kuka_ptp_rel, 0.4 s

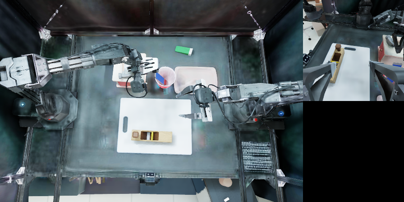R joints 3 -36 45 4 22 -7, -25 -115 253, -9 84 -54, 99 13 3, 61. L joints 19 10 3 -6 54 110, 143 -5 172, 3 -41 -91, 0 -91 41, 46. Camera -176 -12 974, 23 1 -97, 1 -100 -1

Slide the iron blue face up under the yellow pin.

L: PTP_REL {A1 -0.03, A2 0.14, A3 0.00, A4 -0.01, A5 -0.09, A6 -0.03}
L: GRIP(46.6)
